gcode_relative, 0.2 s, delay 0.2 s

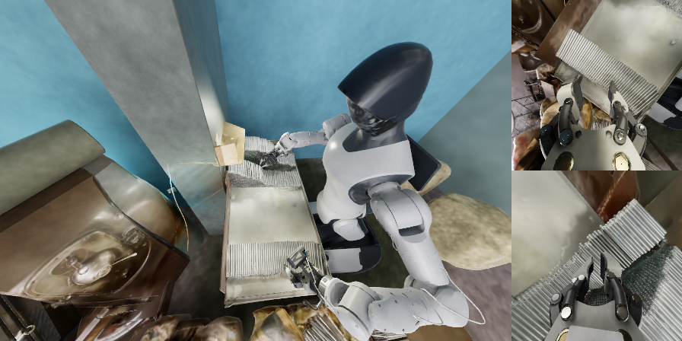R 398 -264 204, 76 36 -54, 62 -66 42, 12. L 336 346 302, 49 -53 -69, -80 -58 -12, 43. Camera 476 444 1009, -4 -64 -77, -100 6 -1

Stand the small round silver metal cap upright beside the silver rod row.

T1 G91 G1 X8.5 Y-3.9 Z0.2 A-5.9 B1.8 C5.4 S10.1
T2 G91 G1 X-6.0 Y-19.5 Z-12.7 A4.4 B4.0 C-5.4 S42.3
